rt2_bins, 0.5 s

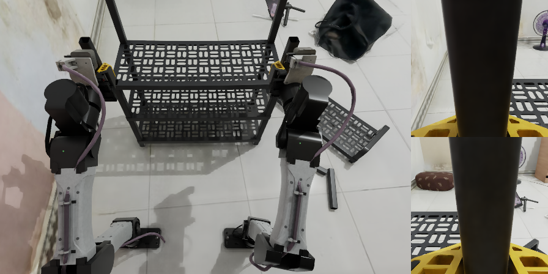R 359 -250 515, 100 3 -1, 3 -100 1, 22. L 342 231 517, 100 3 0, 3 -100 -1, 22. Camera -117 -35 940, 51 -1 -86, 0 -100 2

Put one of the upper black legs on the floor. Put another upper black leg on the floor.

0 119 136 77 130 170 128 204 118 124 80 126 170 127 206
